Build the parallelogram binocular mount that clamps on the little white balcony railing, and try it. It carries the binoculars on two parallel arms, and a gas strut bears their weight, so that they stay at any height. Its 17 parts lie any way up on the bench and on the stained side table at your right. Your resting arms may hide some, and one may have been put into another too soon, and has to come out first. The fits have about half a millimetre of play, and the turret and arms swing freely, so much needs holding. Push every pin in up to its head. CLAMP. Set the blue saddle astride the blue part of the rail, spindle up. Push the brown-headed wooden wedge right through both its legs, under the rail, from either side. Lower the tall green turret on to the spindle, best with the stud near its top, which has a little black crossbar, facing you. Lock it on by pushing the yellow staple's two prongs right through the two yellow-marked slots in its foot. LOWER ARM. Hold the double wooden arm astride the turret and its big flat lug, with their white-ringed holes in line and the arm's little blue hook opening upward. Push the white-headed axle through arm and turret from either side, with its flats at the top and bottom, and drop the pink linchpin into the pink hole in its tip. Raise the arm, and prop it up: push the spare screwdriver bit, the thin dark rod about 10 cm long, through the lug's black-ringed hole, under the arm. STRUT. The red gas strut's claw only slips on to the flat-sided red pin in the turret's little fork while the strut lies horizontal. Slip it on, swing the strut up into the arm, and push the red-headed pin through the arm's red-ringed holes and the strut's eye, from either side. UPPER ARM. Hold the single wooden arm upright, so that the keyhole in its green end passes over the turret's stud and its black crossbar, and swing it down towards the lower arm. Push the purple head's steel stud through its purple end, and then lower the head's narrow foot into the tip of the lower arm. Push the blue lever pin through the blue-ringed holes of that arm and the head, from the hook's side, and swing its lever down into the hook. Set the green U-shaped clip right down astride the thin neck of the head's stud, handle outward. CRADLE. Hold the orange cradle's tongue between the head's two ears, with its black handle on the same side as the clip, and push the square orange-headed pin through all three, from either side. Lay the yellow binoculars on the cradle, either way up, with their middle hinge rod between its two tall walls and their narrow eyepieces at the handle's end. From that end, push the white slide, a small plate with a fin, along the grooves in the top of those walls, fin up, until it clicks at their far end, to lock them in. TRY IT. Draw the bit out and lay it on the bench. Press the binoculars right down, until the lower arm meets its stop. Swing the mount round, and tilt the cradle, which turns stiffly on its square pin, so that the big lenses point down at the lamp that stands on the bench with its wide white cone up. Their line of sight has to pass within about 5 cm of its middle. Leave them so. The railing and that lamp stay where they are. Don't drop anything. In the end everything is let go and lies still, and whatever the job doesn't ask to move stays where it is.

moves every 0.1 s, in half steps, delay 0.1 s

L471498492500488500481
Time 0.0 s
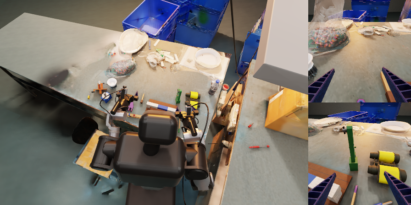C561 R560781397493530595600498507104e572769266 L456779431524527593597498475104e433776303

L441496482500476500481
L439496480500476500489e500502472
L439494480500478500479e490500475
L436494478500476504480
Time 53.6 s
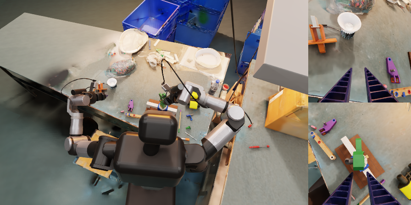C561 R524758394467586538576501565030e600693335 L408780418533570563594471483028e389748314

L426522499501490512500
L456512499501494508500
L456512499501494508500
L440516500503494512500
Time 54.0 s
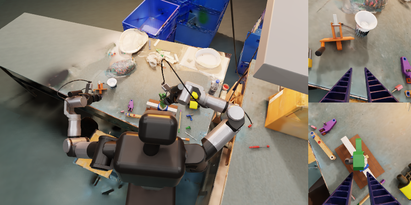C561 R524758394467586538576501565030e600693335 L397783418525572565597478487028e388747312

L426520499503490512500
L456512499500494506500
L456512499501494508500
L440516500501492512500
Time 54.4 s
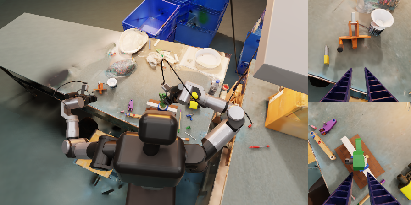C561 R524758394467586538576501565030e600693335 L386786418516572567599485492028e387747311

L434520496501492512500
L456512499503494508500e504506500
L462512498500494506500e504506500
L466510500500496504500
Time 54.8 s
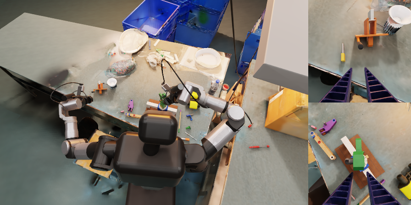C561 R524758394467586538576501565030e600693335 L375789418508573568600493496028e387747310

L466506500502496506500
L472504502502496506500
L478508499
L482508499500498502500
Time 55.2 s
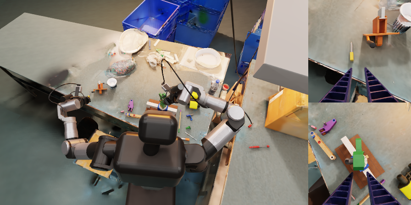C561 R524758394467586538576501565030e600693335 L369791418503572569600497498028e387747310

L486504501
L486502501500498504500
L484502501
L486502503502498502500
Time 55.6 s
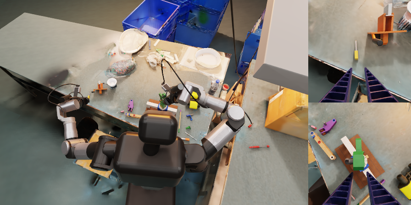C561 R524758394467586538576501565030e600693335 L366792417501573569600499500028e387747310

L492502503
hold
hold
hold
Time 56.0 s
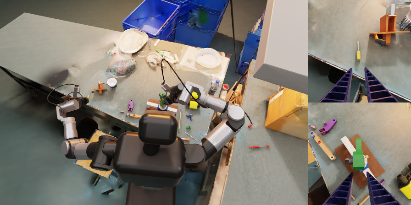C561 R524758394467586538576501565030e600693335 L364792418500572569600499500028e387747310

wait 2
L501526512
L501546520498498500500
L507552518
L505534516
L503526516
